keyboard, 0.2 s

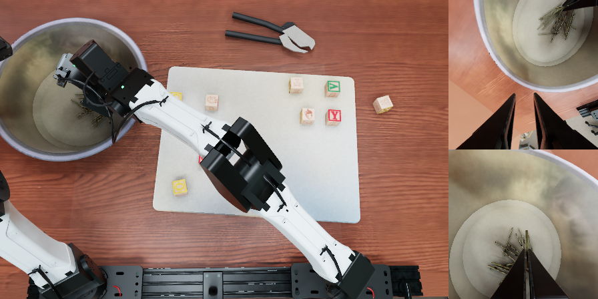R -286 789 397, -56 73 38, 39 -17 91, 3. L -453 661 329, -5 99 9, 77 10 -63, 27. Camera 856, 1 95 31, 100 -1 0

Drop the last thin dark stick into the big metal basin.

R> a1 w1 x2
